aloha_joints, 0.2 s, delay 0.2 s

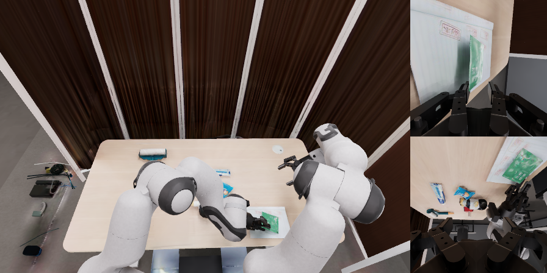R joints -29 25 -9 -104 36 82 -16, 457 -414 215, -16 81 -57, -98 -19 0, 85. L joints -20 41 -38 -121 -124 154 37, 267 -318 51, -10 -85 -51, -3 -51 86, 32. Camera -105 19 1128, 67 -4 -74, -2 -100 3
[-0.343, 0.714, -0.656, -2.113, -2.159, 2.687, 0.654, 0.37, -0.508, 0.439, -0.157, -1.819, 0.627, 1.430, -0.274, 1.00]

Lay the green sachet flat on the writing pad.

[-0.276, 0.687, -0.643, -2.188, -2.114, 2.619, 0.679, 0.38, -0.508, 0.439, -0.157, -1.819, 0.627, 1.430, -0.274, 1.00]
